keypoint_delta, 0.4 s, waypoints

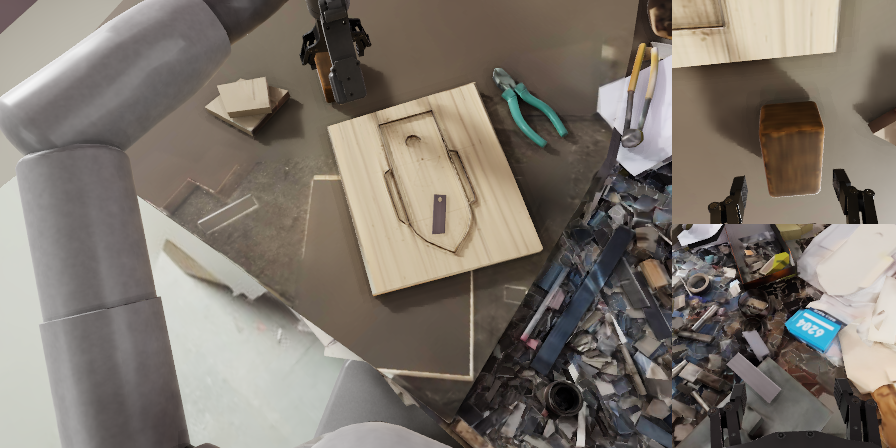R 628 563 -19, -10 58 81, 99 2 11, 72. L -79 620 521, -5 98 20, -97 -1 -23, 71. Camera 702, -12 93 35, 99 13 0

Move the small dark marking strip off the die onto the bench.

L550495408510500517505499494
